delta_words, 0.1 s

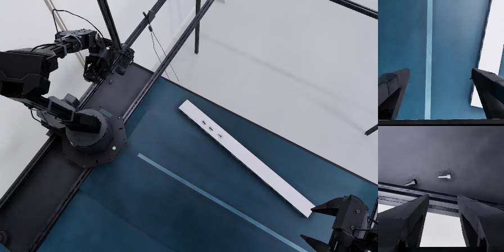R -288 891 562, -1 100 5, -32 4 -95, 27. L 288 730 50, -55 78 31, 49 0 87, 62. Camera 950, 0 93 38, 100 0 0

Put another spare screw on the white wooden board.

R down 5 away 2 tipaway 0 open 1 L right 0 open 1
